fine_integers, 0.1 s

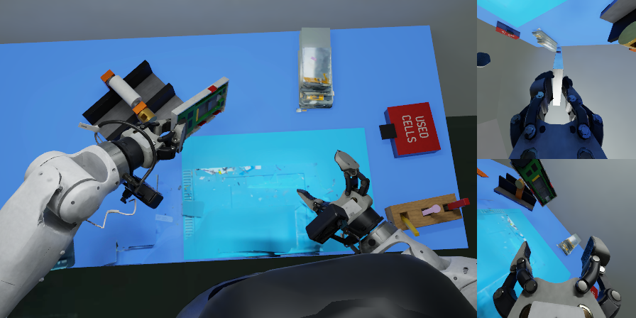R 352 -157 178, 88 46 -9, 43 -69 59, 103. L 477 87 201, 45 -70 -56, 72 65 -25, 14. Camera 191 26 1005, 25 -5 -97, -19 -98 0
35191,-15661,17754,19134,11909,20475,10319,47733,8733,20113,7760,21208,-7341,1423

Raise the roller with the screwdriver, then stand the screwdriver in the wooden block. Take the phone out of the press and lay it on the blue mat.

36713,-13701,18500,18424,12669,20434,10366,47728,8742,20088,7768,21198,-7336,0
